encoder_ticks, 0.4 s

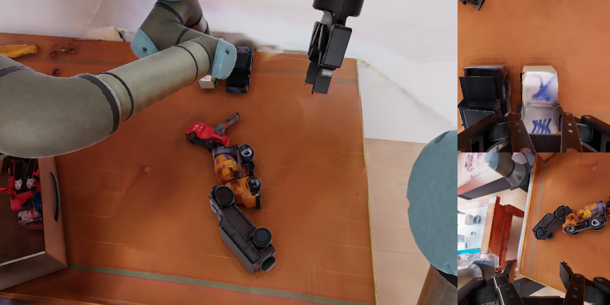R joints 97 -68 60 -45 -74 93, 440 -118 348, -61 21 -77, 79 6 -61, 65. L joints 62 -43 70 -131 -93 -20, 779 112 41, 19 -14 -97, 13 98 -12, 45. Camera -7 -16 856, 52 7 -85, 4 -100 -5
3153,1270,2731,1536,1210,3107,65,2756,1557,2847,560,994,1815,45

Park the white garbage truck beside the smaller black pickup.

3153,1270,2731,1536,1210,3107,65,2756,1558,2846,558,993,1821,60
